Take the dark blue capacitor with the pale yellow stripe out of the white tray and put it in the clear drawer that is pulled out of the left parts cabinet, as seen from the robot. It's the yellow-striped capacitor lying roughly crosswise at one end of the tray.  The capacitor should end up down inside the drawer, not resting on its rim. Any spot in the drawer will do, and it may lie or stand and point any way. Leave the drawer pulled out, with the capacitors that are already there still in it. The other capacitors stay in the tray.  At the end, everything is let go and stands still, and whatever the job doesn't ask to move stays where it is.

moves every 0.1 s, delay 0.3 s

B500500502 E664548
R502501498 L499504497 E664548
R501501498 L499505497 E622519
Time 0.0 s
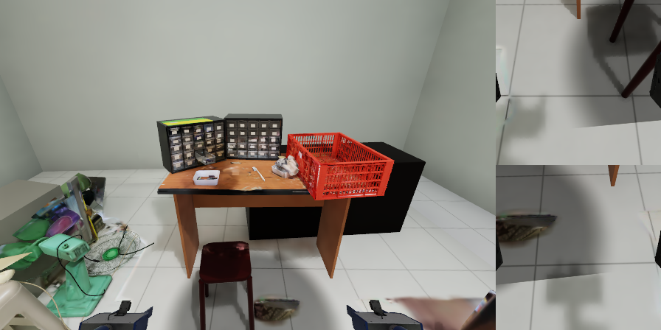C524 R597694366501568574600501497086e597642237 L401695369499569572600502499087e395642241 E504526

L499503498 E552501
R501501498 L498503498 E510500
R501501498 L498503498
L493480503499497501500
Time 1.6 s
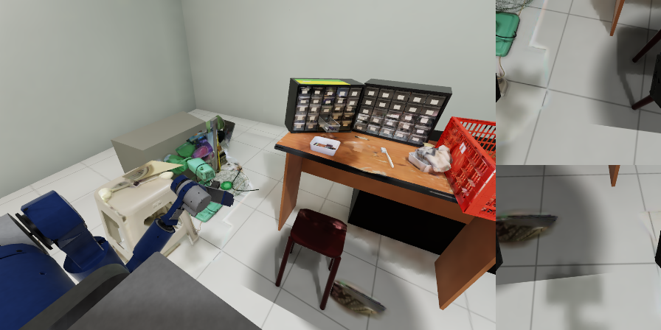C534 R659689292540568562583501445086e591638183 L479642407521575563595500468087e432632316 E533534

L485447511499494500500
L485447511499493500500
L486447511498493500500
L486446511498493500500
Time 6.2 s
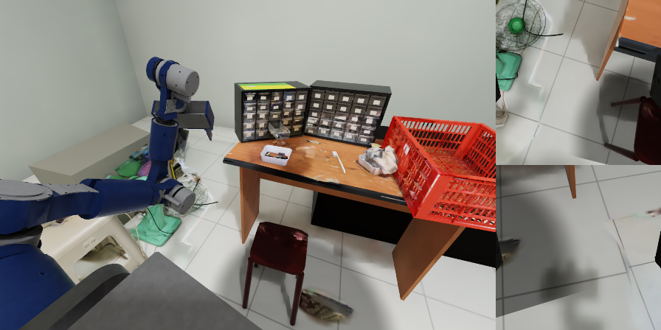C534 R652691288542568561582501443086e581639180 L457584419505579561600499492087e444591358 E533534

B519502487
B519502487
B519502487
B519502487
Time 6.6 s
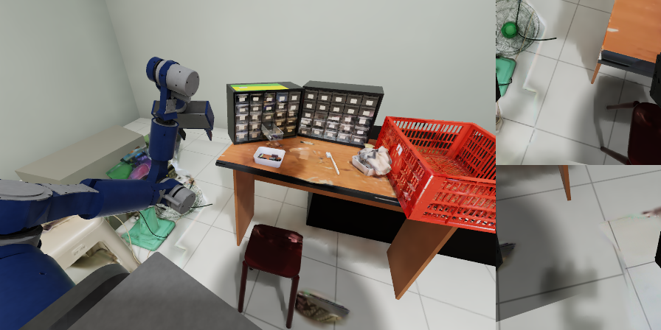C534 R654691289541568562583501444086e585639180 L458584417505579561600499493087e445591356 E533534

B519502487
B519501487
B519501487
B519501487
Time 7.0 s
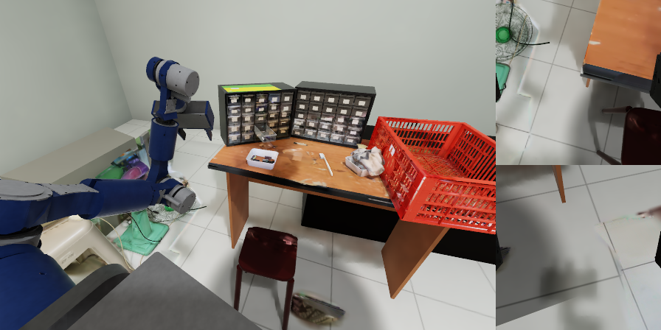C534 R651695287541568561583501444086e581643178 L455588416505579561600499493087e442595355 E533534

B519502487
B520502488
B520502487
B520502487
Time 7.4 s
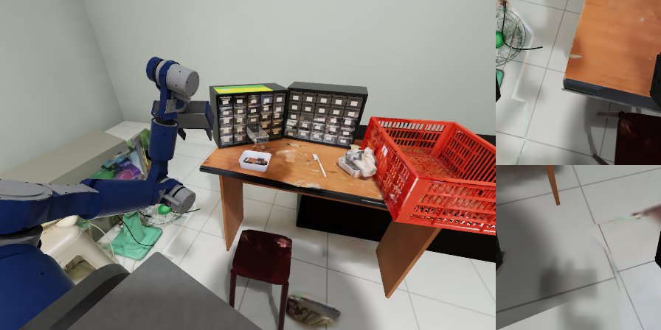C533 R653686290541568562583501444086e583635181 L456579418504579561600499493087e443586357 E533534

B519502487
B519502487
B519502487
B519502487
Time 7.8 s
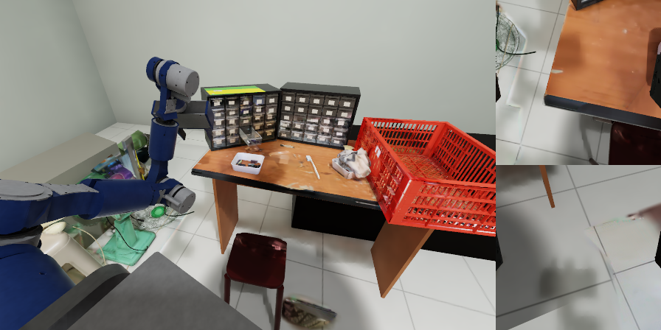C534 R654690296539568562584501446086e587639185 L455583420503579561600499495087e444590358 E533534

B519502487
B519502487
B519502487
B519502487
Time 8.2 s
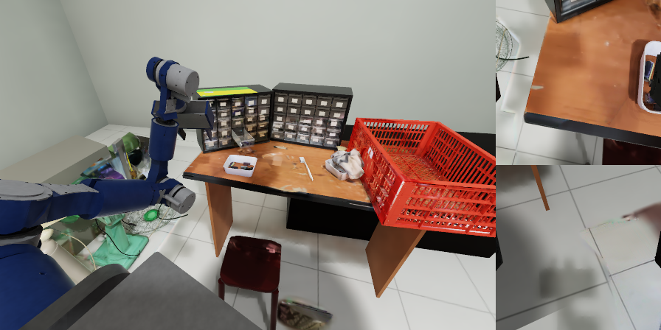C534 R651691292541568562583501444086e581640182 L454584420505579561600499493087e442591359 E533534

B520501487
B520501487
B520501488
B519502488
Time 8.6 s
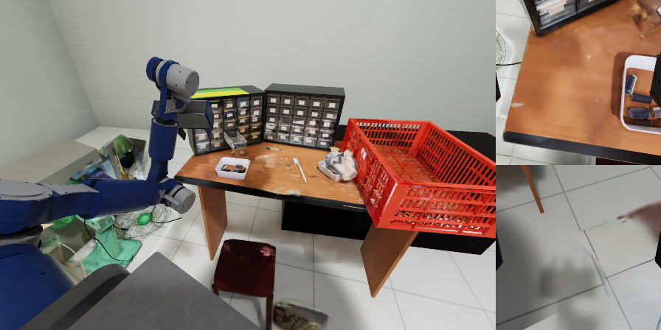C533 R652689294541568561583501444086e583638185 L456582422505579561600499493087e443589361 E533534

B519502487
B519502487
B519502487
B519502487
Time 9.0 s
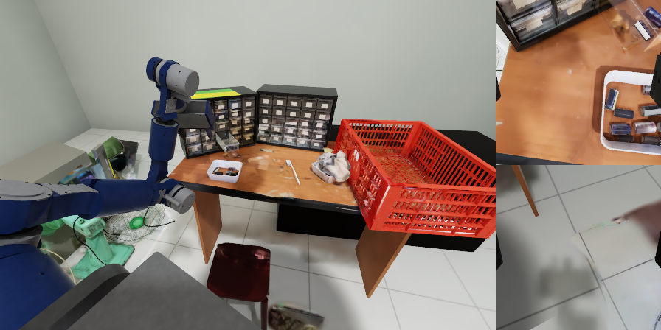C534 R653688292541568562583501444086e584637182 L457581420505579561600499493087e444588359 E533534

B519502487
B514501491
B510501495
B505500498
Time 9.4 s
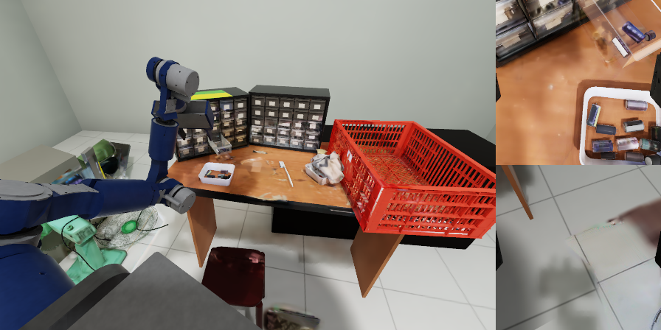C533 R652687291541568561582501443086e581636182 L457580421505579561600499492087e443587360 E533534

hold
hold
hold
L502505497501501500460
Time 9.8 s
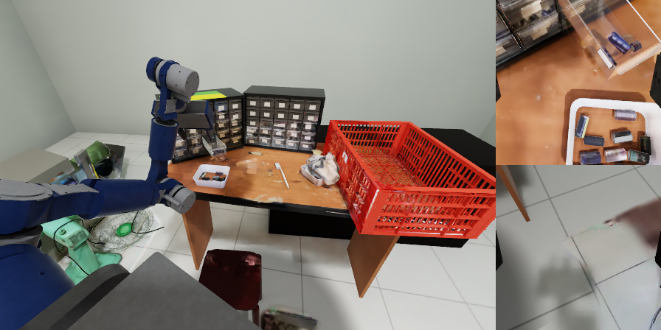C533 R653694292540568562583501445086e584643183 L455587419504579561600499494087e443594358 E533534

L504510495502501501460
L505513494502501501461
L506512494502501500474
L505512494502501500489
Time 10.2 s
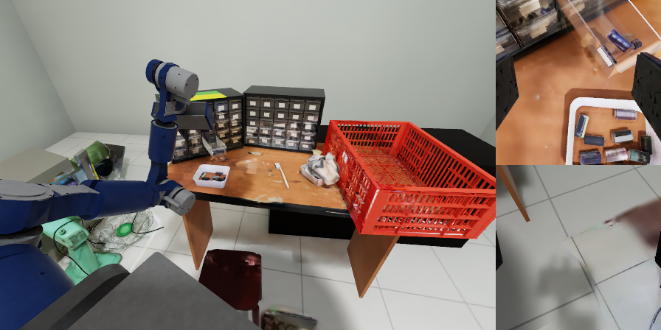C533 R653694292540568562583501445086e584643183 L455589418504579561600500494058e443596357 E533534

L505512494502502501500
L504513496502502501500
L502514497502501501500
L502514497502501501500
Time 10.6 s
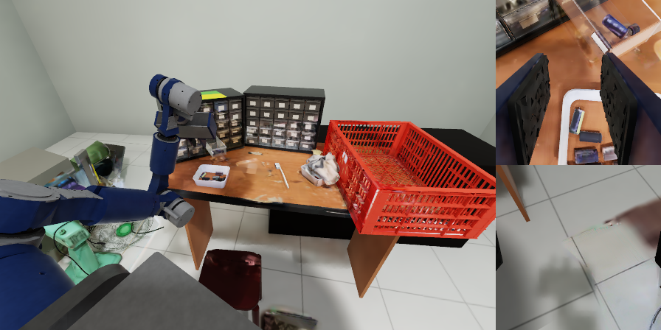C533 R653694292540568562583501445086e584643183 L457594416504577564600501492028e442602354 E533534

L502514498502501500500
L501513498502501500500
L501511498
L502509498501501501500
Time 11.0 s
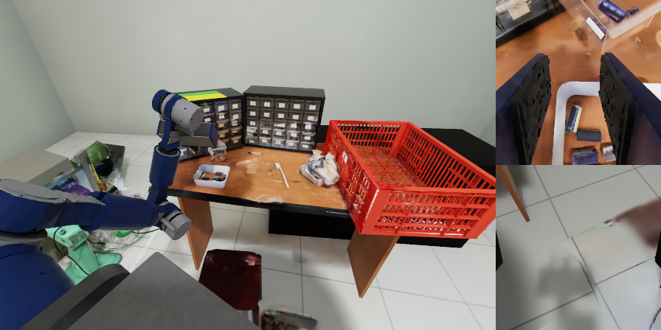C533 R653694292540568562583501445086e584643183 L458599414505575566599502490027e441609350 E533534

L501509499
L500509500501501500500
L500508500502501500500
L500507499
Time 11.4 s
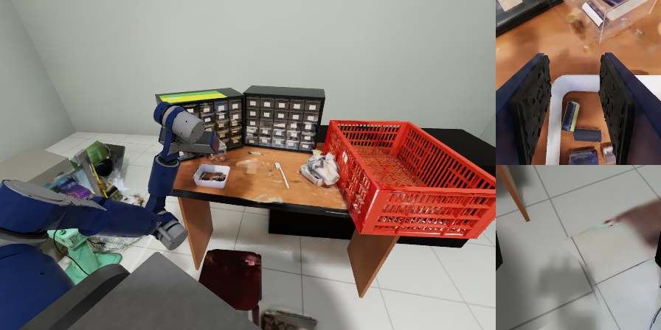C533 R653694292540568562583501445086e584643183 L459603414505574568599503489027e439613347 E533534

L500506499
L500505500501501500500
L500505500
L500506500
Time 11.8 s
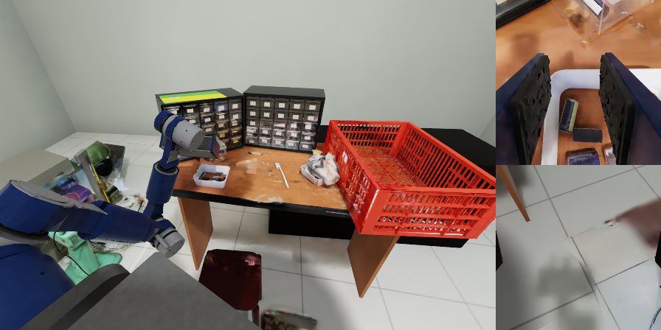C533 R653694292540568562583501445086e584643183 L459606413506572569599503488027e437617344 E533534

L501505500
L500504500501500501500
L500504500
L500504499
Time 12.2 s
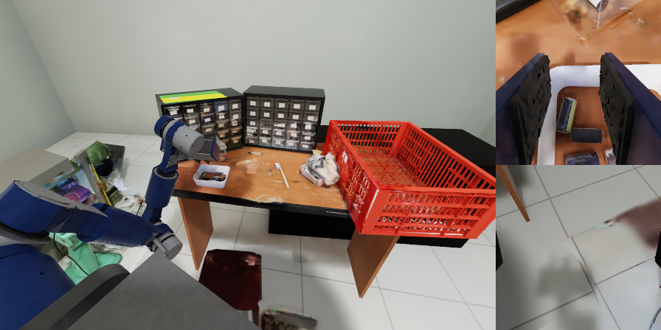C533 R653694292540568562583501445086e584643183 L459608413507572569599503487027e436619343 E533534

L500504500
L500504500501501500500
L500504500
L500504500
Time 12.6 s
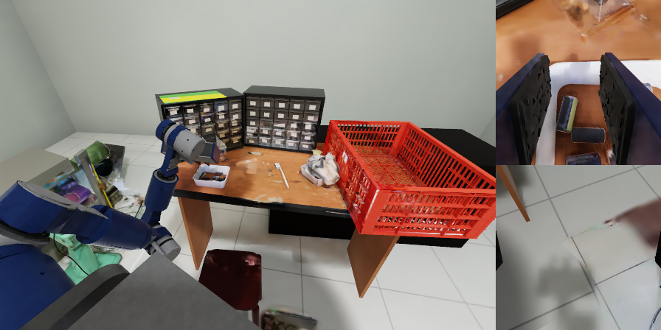C533 R653694292540568562583501445086e584643183 L459610413506571570599504487027e435620341 E533534

L500504500
L500503500
hold
hold
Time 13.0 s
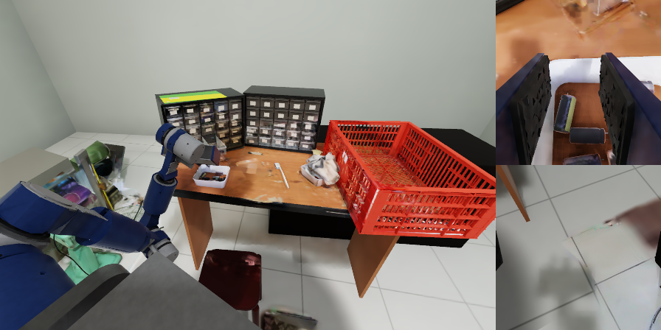C533 R653694292540568562583501445086e584643183 L459612413507571571599504486027e434622340 E533534

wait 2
L500502500
L500503501501501500500
L500504501
L500504500
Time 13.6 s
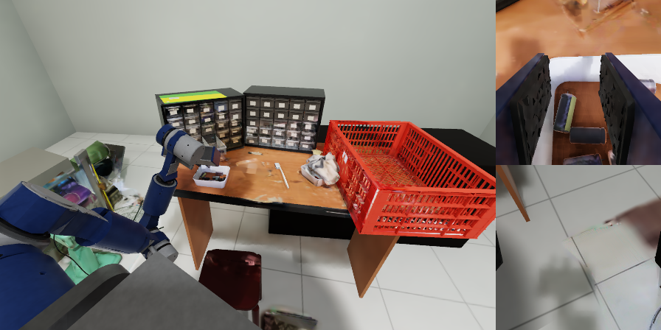C533 R653694292540568562583501445086e584643183 L459612413507571571599504486027e434622339 E533534

L499504501
L499504501
L500504501
L500504501
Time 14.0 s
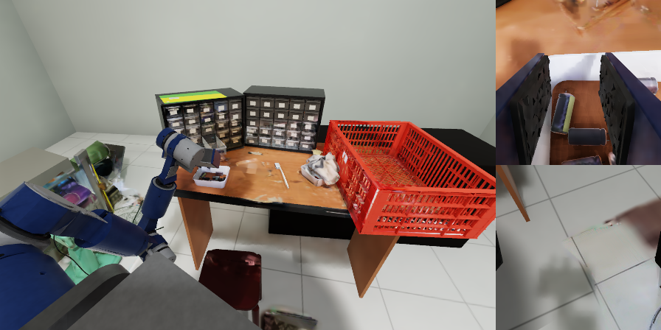C533 R653694292540568562583501445086e584643183 L460614414508570571599504485027e433624338 E533534

L500504501
L500502500
L499502500
L499504500
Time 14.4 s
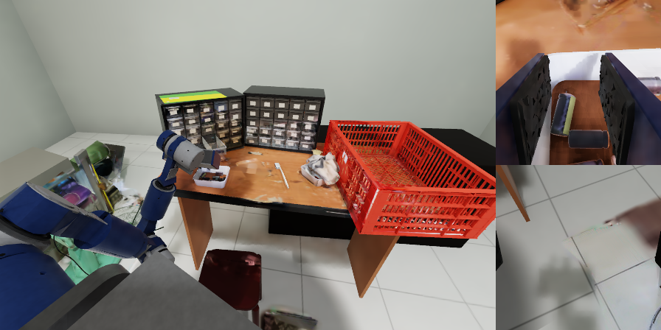C533 R653694292540568562583501445086e584643183 L460615414508570571599504485027e432625337 E533534

L500504501
L500504501
L499504500
L499504500
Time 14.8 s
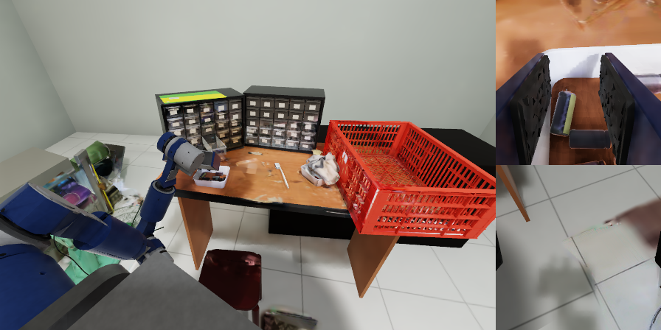C533 R653694292540568562583501445086e584643183 L459616414508570571599505485027e431625336 E533534

L499504500
L499504500
L500503500
L500502501
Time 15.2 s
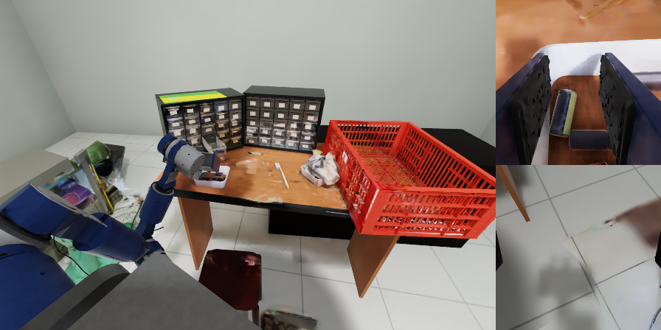C533 R653694292540568562583501445086e584643183 L459618414508570571599505485027e431626335 E533534

L500503501
L500504501
L499504501
L499504501
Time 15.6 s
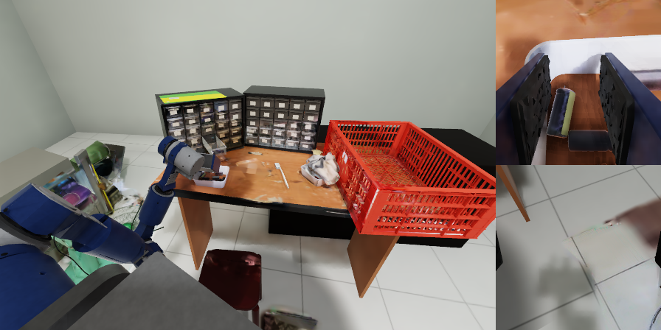C533 R653694292540568562583501445086e584643183 L459619415508570571599505485027e430627334 E533534

L500504500
L500503500
L500503500
L500504500
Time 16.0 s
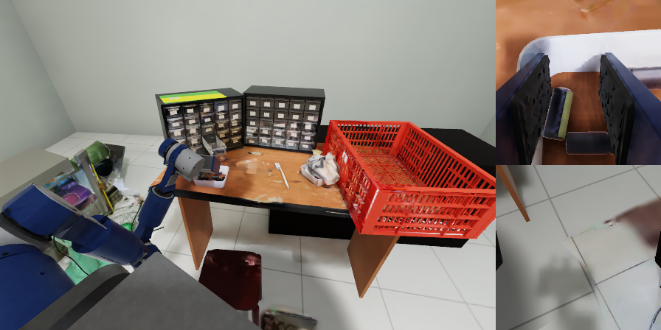C533 R653694292540568562583501445086e584643183 L459621415508570571599505485027e429628333 E533534

L500503500
L500503500
L500504500
L500503500
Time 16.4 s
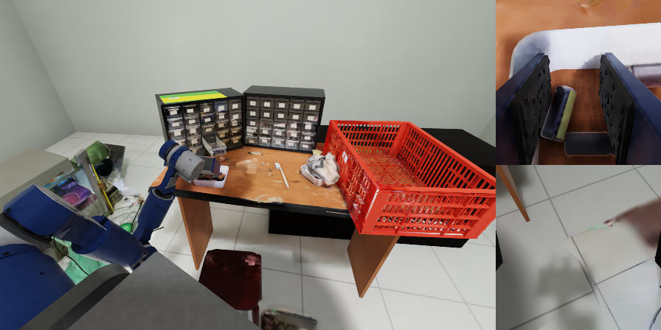C533 R653694292540568562583501445086e584643183 L459622415508570571599505485027e429629332 E533534

L500503500
L500504500
L500504499
L500504499
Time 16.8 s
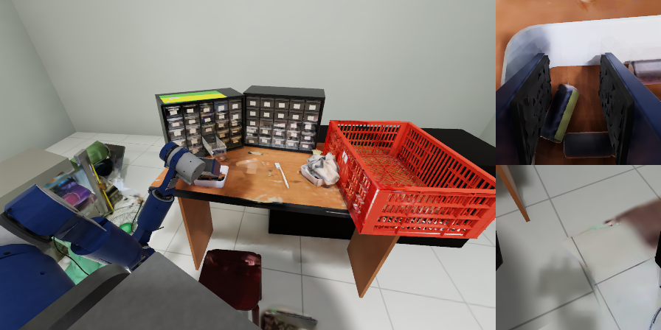C533 R653694292540568562583501445086e584643183 L459623415508570571599505485027e428629331 E533534

L500505500
L500500500
L500500500500500500500
L500500500
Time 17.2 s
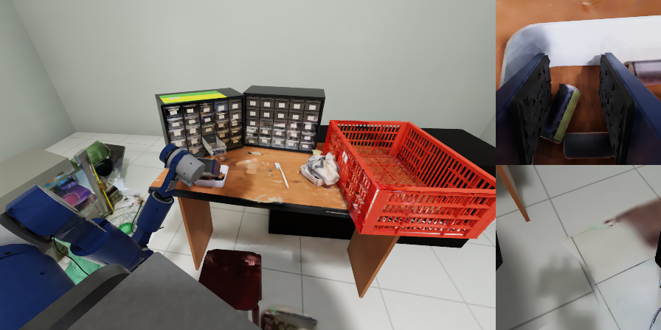C533 R653694292540568562583501445086e584643183 L459623416508568573599504486026e428630331 E533534

L500500500
hold
L500500499
L500499499
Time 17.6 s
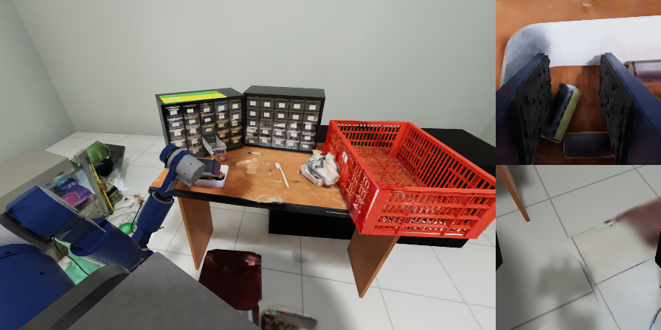C533 R653694292540568562583501445086e584643183 L459623416508568573599504486026e428630331 E533534

hold
hold
hold
hold
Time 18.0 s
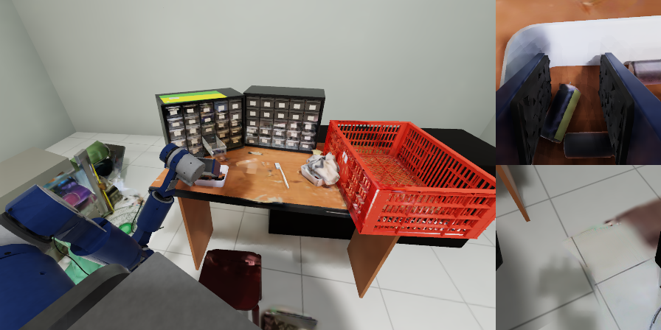C533 R653694292540568562583501445086e584643183 L459623416507569572599504486026e428629331 E533534

L500500499493503501500
L499500497486505502500
L500499497484506502495
L500500498485507502495
L500500499485507502495
L500500499484507502500
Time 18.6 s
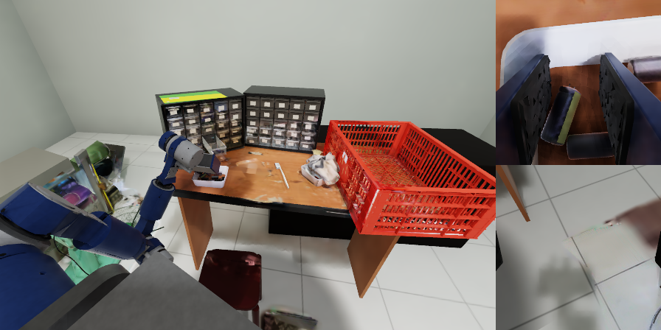C533 R653694292540568562583501445086e584643183 L459623415510578562598504480025e431624337 E533534

L500500498484508503500
L500500498485508504500
L499501499485507504495
L499501499485507504495
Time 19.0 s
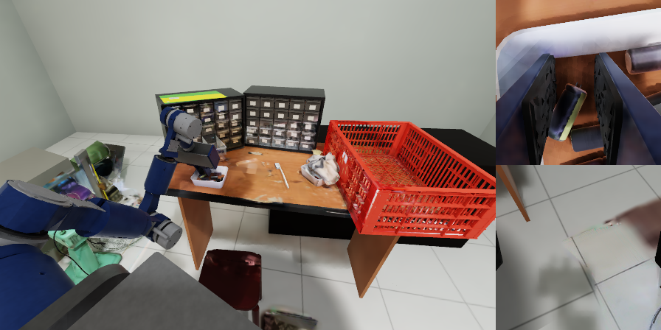C533 R653694292540568562583501445086e584643183 L459624414512590541595501469020e434614347 E533534

L500500499492504502490
L500499500498501501491
L500500500500500500492
L499500500500500500494
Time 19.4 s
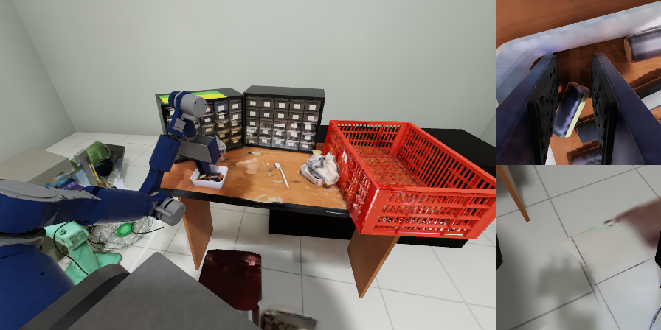C533 R653694292540568562583501445086e584643183 L459625414510597521591499459017e435603355 E533534

L500500500500500500495
L500500500500500500504
hold
hold
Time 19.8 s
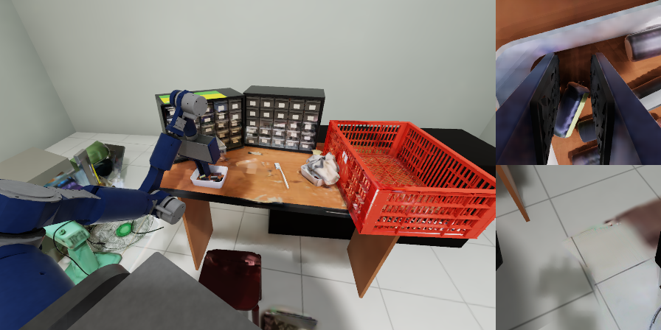C533 R653694292540568562583501445086e584643183 L459625414509597520591500459016e435603355 E533534

hold
L500499499500503500514
L500498499500506500505
L499498498499511501500
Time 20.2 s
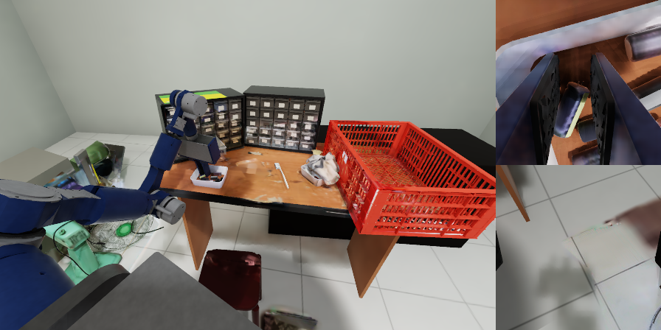C533 R653694292540568562583501445086e584643183 L459625414509597520591500459016e435603355 E533534

L499499497499515501500
L499500498499510500500
L498500498499510501500
L498500497499514501500
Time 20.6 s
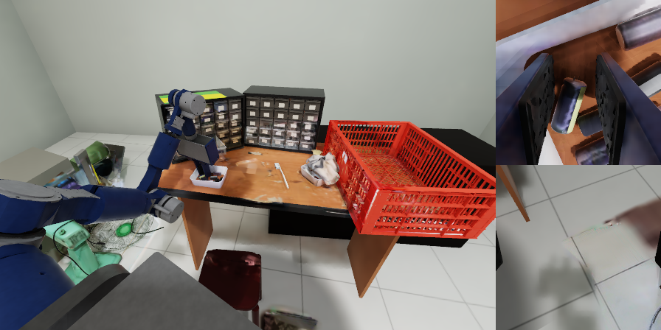C533 R653694292540568562583501445086e584643183 L459625413511598518585500448022e433602356 E533534

L498500498499511501500
L499499499499505500500
hold
hold
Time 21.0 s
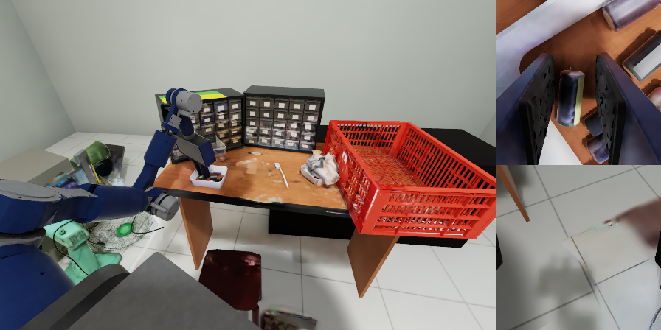C533 R653694292540568562583501445086e584643183 L458625411513598514575500433022e431601357 E533534

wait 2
L500500501501500500494
L499501502501500500494
L499500501500500500490
L500500500500500500491
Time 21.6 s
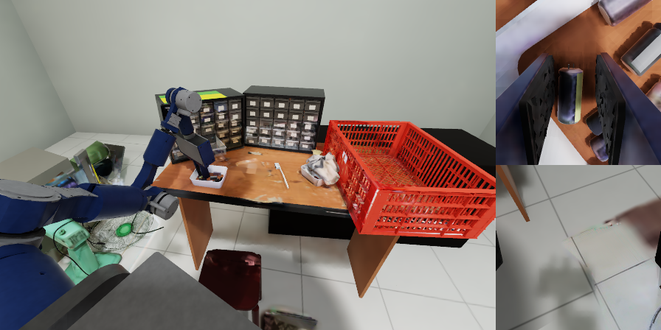C533 R653694292540568562583501445086e584643183 L458625411513598513572499431020e430600357 E533534

L500500500500500500493
L500500500500500500495
L500491500500500500495
L500482500500500500504
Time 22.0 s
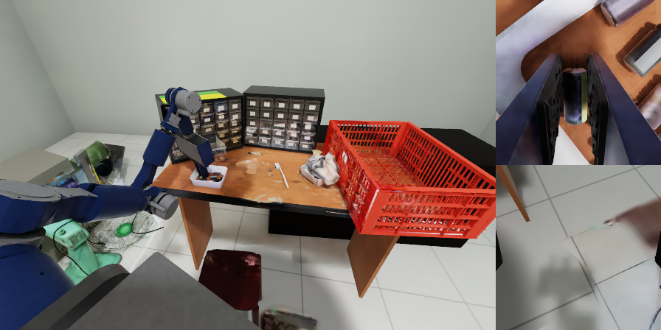C533 R653694292540568562583501445086e584643183 L458625411513598513572500431013e430600357 E533534

L501478501
L501478502
L500477503502493500500
L501477504503487500500
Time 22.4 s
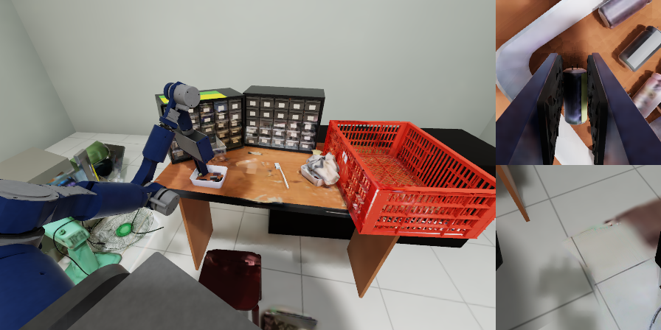C533 R653694292540568562583501445086e584643183 L458620411513598513572500431013e431597358 E533534

L502478505504484500500
L502479506505482499500
L502480507505482499500
L502480509505482499500
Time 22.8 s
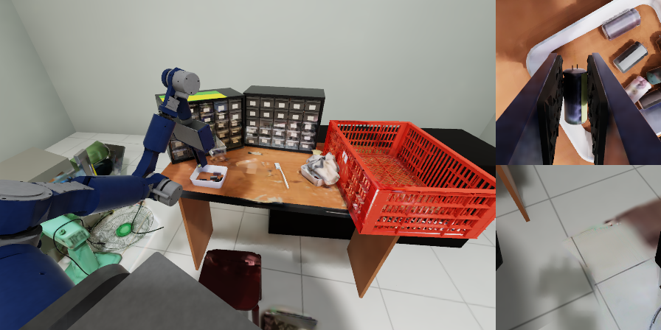C533 R653694292540568562583501445086e584643183 L457611413511598517581501441013e433592361 E533534

L503481512505482500500
L504483514505482500500
L505488514505485499500
L504492513504488499500
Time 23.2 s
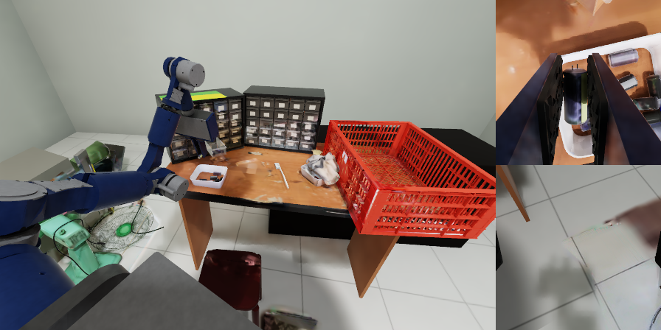C533 R653694292540568562583501445086e584643183 L458602416506596527594503466013e438588361 E533534

L504493512503488500500e503491502
L502495507502493500500
L502497508502493500500
L503498512502490500500
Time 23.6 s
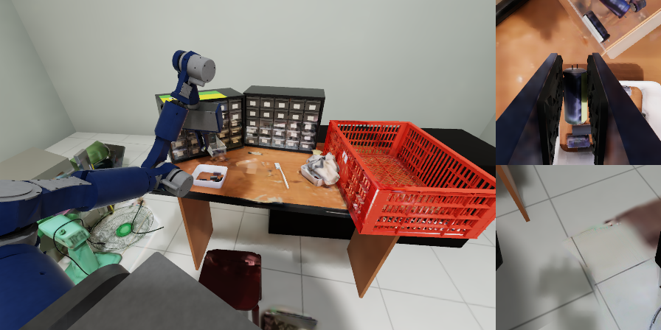C533 R653694292540568562583501445086e584643183 L460598422500594533599504487013e442584362 E533534

L504497513503489500500
L502498508502493500500
L502499508502493500500
L503500511503491499500
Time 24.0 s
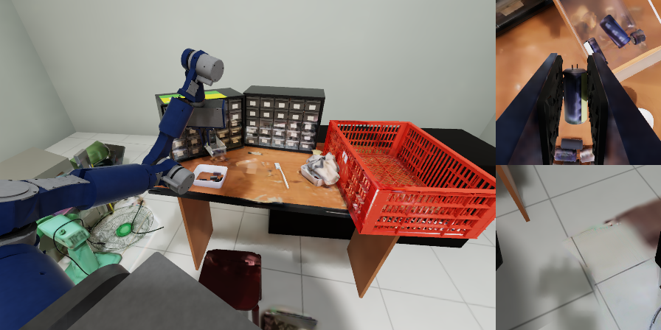C533 R653694292540568562583501445086e584643183 L461597426496593536600504501013e443581362 E533534

L504499511503491499500
L503500509502492500500
L502500508502492500500
L502500508502493500500
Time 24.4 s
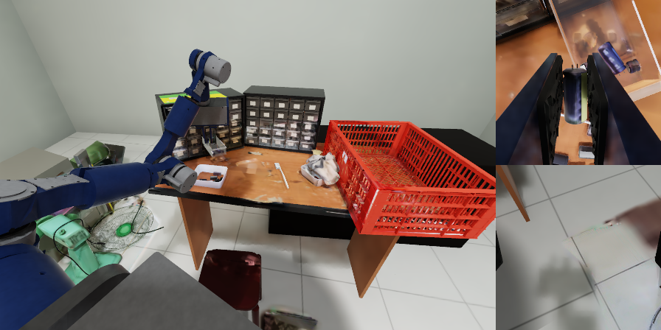C533 R653694292540568562583501445086e584643183 L462596430492592538599503513013e445580362 E533534

L502500507502494500500
L502501506501494500500
L502500506501495500500
L502500506502496500500
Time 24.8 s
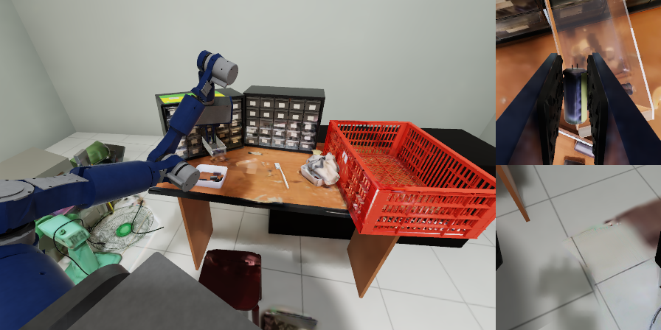C533 R653694292540568562583501445086e584643183 L463596434488591540597502525013e447578362 E533534

L501500504501497500500
L501501503501497500500
L502500504501496500500
L502501504501496500500
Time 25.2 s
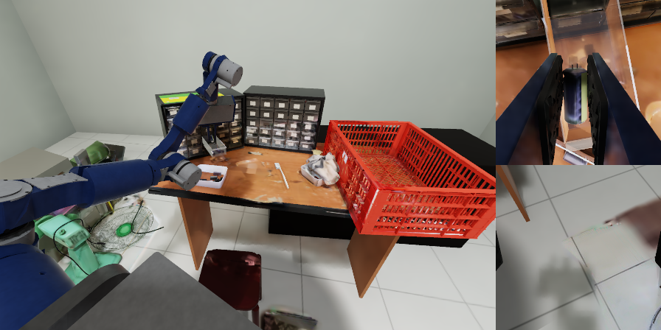C533 R653694292540568562583501445086e584643183 L463597436485590540595501531013e449576362 E533534

L501500504501497500500
L501500504501497500500
L501500504501497499500
L501501503501497500500
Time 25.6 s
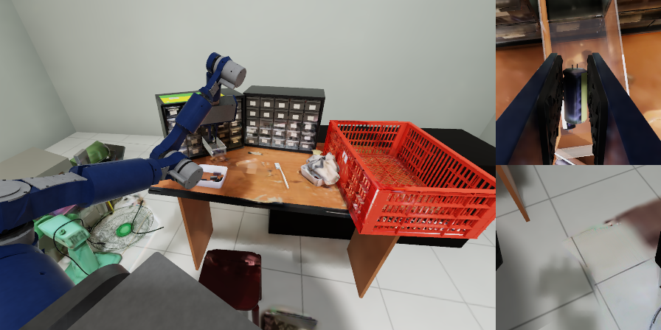C533 R653694292540568562583501445086e584643183 L464597438483590541593501536013e450575361 E533534

L501501503501496500500
L501501504501496500500
L501500504501497500500
L502500504501497500500
